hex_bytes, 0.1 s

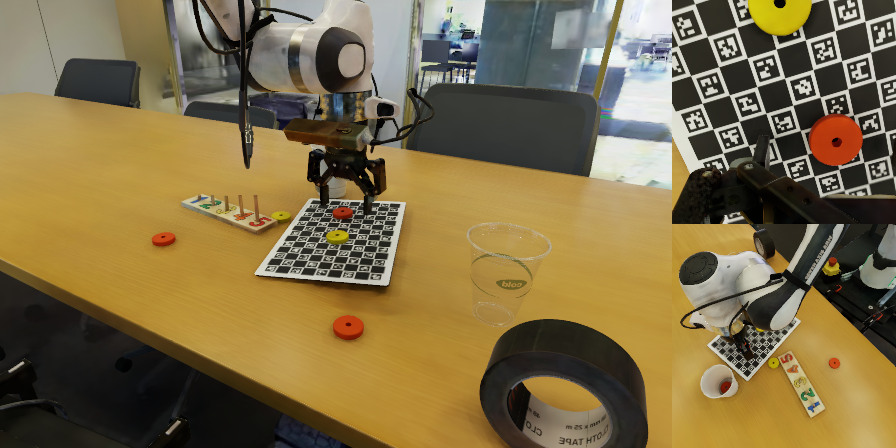R 21 329 744, 2 100 -2, -86 2 50, 88. Camera 352, 0 43 90, 100 -1 0

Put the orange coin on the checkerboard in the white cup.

800800800800800800000
